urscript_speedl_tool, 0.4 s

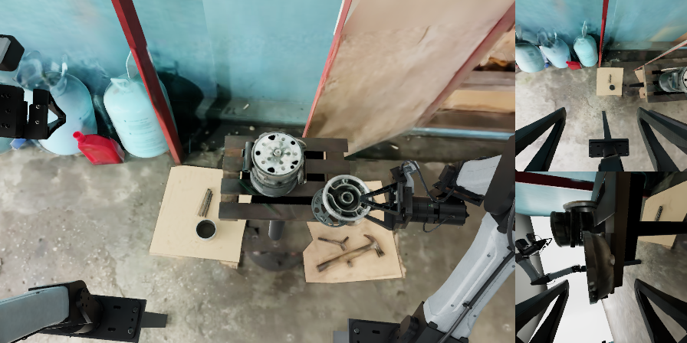R 243 744 250, -96 22 15, 22 97 -2, 90. L -353 450 298, 5 88 48, 99 0 -11, 98. Camera 760, 0 91 41, 100 0 0

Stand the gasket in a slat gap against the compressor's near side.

speedl(in_tool([0.000, -0.001, -0.001, 0.01, 0.01, 0.00]), a=5) # right
rq_move(22) # right
speedl(in_tool([0.000, 0.000, 0.000, 0.00, 0.00, 0.00]), a=5) # left
rq_move(0) # left
